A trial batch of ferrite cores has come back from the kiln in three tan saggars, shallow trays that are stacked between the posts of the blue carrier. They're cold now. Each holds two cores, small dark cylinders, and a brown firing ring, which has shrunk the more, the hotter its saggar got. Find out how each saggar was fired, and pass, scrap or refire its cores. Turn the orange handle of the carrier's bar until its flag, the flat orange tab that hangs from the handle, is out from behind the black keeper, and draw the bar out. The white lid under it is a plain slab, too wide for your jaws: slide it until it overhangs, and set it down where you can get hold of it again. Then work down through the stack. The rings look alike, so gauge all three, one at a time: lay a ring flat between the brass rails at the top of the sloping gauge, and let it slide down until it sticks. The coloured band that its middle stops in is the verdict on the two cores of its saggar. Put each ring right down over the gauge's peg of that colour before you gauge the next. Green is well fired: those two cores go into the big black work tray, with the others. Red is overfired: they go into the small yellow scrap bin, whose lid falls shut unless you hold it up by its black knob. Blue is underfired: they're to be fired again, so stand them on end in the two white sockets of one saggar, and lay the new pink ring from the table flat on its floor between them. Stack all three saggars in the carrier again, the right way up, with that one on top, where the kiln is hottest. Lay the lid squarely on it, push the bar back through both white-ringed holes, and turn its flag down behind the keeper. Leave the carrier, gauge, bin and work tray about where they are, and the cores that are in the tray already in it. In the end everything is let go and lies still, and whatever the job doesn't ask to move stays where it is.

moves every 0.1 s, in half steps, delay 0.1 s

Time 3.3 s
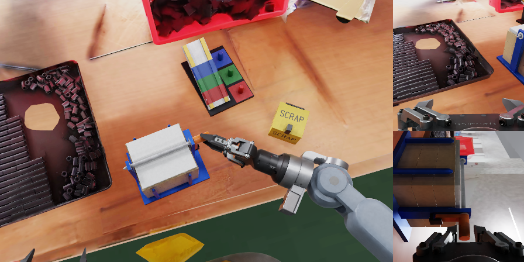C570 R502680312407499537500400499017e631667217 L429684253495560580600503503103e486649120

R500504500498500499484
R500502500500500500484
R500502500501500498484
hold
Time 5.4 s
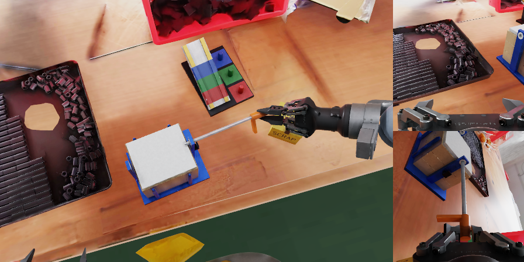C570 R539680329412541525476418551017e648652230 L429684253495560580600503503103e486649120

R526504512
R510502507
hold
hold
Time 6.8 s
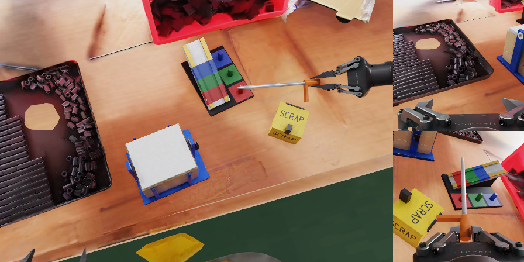C570 R572685351423561519494464593017e651639249 L429684253495560580600503503103e486649120

R572586566454536492490
R551586545461532492490
R533580529467526492490e473498540
R513558512480516496490e486494525
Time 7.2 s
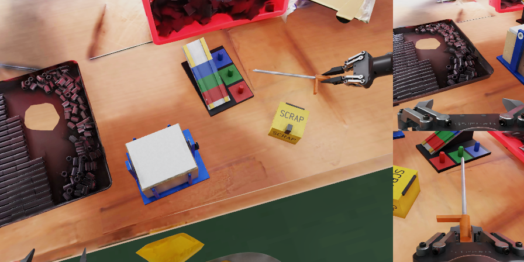C570 R585704362432572514516496599017e643641260 L429684253495560580600503503103e486649120

R508542507490508497490
R504522501496504499518
R499508502500502500518
R500502500500500500515
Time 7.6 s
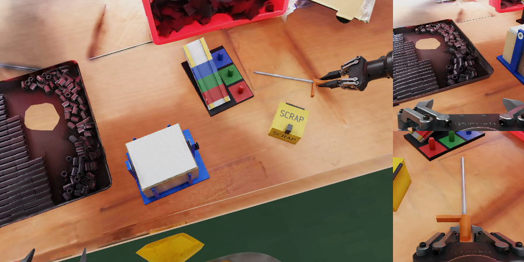C570 R586709363433573514520499598029e642640263 L429684253495560580600503503103e486649120

R500500500500500500505
hold
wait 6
R515474492501496498500 L530500511510492482500
R529450486 L560498524517482463500
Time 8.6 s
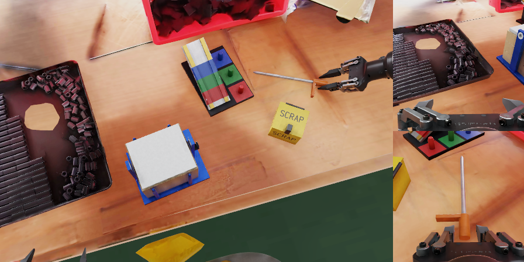C570 R586708362433573513519499598033e643639262 L430684253496558581600499506103e491649121

R506440479501492496500 L591498538526476443500e587504518
R468448467499488496500 L606494544530474434500e583488508
R413458457501484496500e515480498 L611502540526478428474
R385468453502482494500e505486506 L611504542524482426474
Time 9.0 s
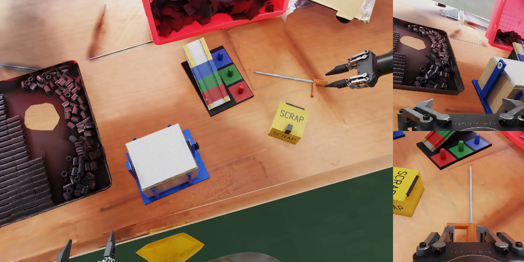C570 R582697357434575510514498599033e646636262 L450683262503540591586453518098e504648123

R367472448500478494495 L609506541522486425460e497470474
R366468453502480494495 L611510540521488423472e491480481
R366468453501480496490 L610508544519494422461
R366468453501480496493 L609508547519498422473
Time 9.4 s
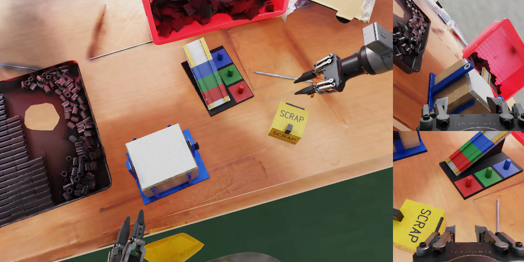C570 R560692349437577503502498600029e644636264 L470682270511522597553416513056e505645121

R368470454501480496490 L588506549516500432477e485532521
R368468452501480496493e454496549 L573510549511502443489e477536522
R368470452501480496489e450490554 L546508541508504461495
R370468454501480496492 L530506532506504473500
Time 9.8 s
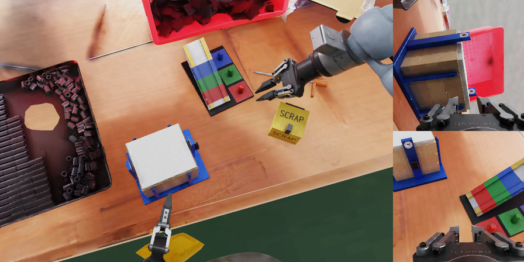C570 R530686339440579494488498599016e632637274 L488683281518503598507400502028e503651124

R371470455501480496492 L512504516502502486500e460516502
R371470455501480498495 L507502506e441504488
R371472455501482498490 L502502499
R373474456499482496492e414472556 L504500499
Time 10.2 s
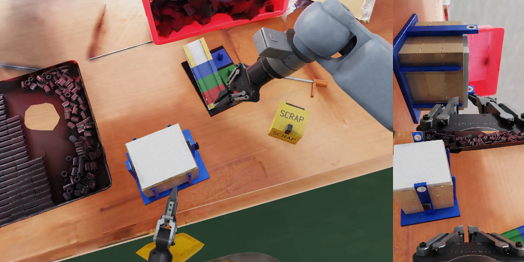C570 R504680330442581487475498597002e617636285 L489683283519501598501400501028e496653125

R375478456499482496500e410464555 Le451498489
R379482464501484496500 Le433496488
R395498466499486498500 L504502499
R412510472499488498500 L504500499
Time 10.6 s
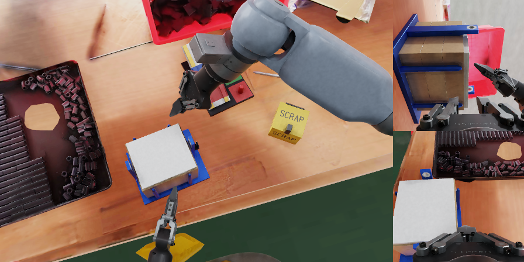C570 R482677322445581480464499593000e601632293 L488683283518501598501400501028e488653124

R444520483499492498500e451478517 L502500501e449496495
R462522488501492498500e471476514 Le437496496
R487516502 L506502500
R496506501 L504500501
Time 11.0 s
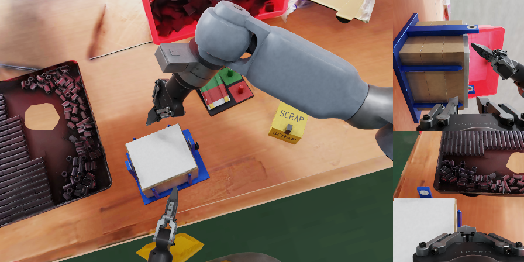C570 R470680318448582476458499591000e591630296 L489683283519502598501400501028e481652123

hold
hold
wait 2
R504514495500502500500 L498500506
R507526490 L496500513
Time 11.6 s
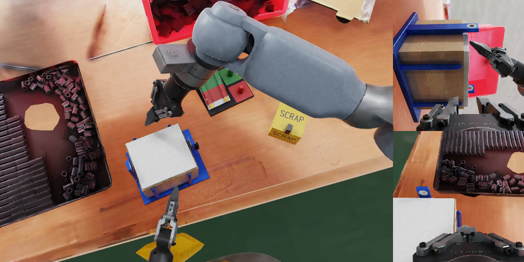C570 R470680318448582477459499591000e591630296 L489683283519501598500400501028e479653124

R511524476 L495502515e469510512
R512512468498502499500 L496502513e461508511
R513504464e530496498 L498504508
R512500462e530494498
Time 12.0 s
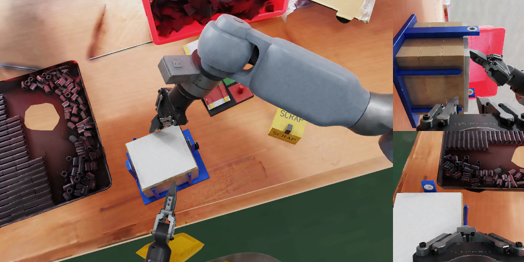C570 R472684314447582477460500592000e594632294 L488683286519501598500400501028e476654125

R515500465
R512498462 Le481498501
R510502466 Le479498502
R508500473
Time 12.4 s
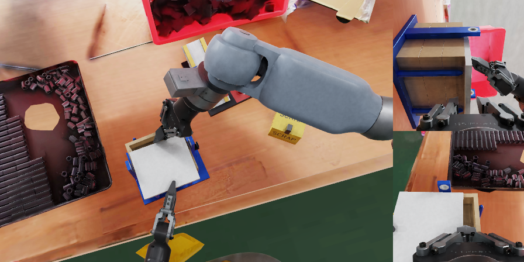C570 R476684307448582477460500592000e599632294 L487683286519502598501400501028e474654125

R504498487
R500498494e505492504
Re503492503
hold
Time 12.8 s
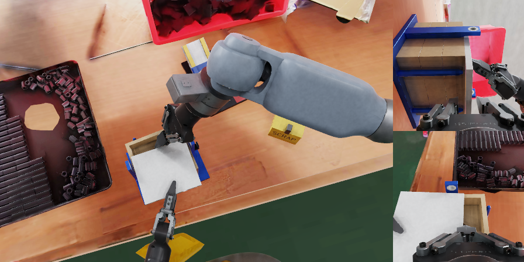C570 R476684306447582477460500592000e600632293 L488683286519501598500400501028e473654125

hold
hold
L500500500500500500471
L500500500500500500471
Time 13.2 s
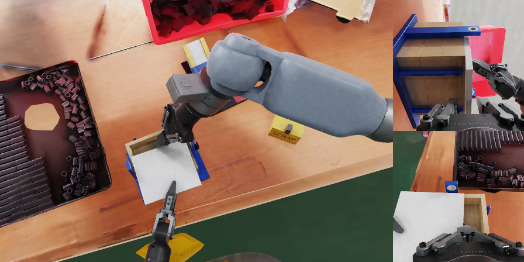C570 R476684306447582477460500592000e600632293 L488683286519501598500400501018e473654125

L500500500500500500482
L500502500500500500493
L500500500500500500493
L500500500500500500493
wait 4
R496484513 L505478489
R492468527 L511454478
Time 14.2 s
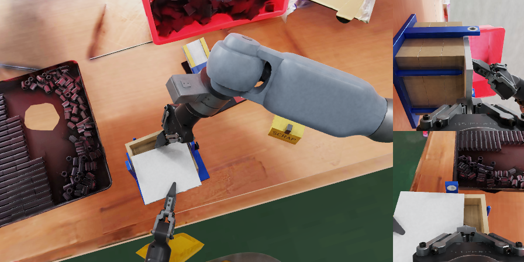C570 R476684306448582477460500592000e601631294 L488683286519501598500400501008e473653125

R520452544500504506500 L505430464
R550448549498508512500 L494418457
R596456543496510513500 L455446447502502501493
R618466523495508515500e625488458 L424472440502504501493
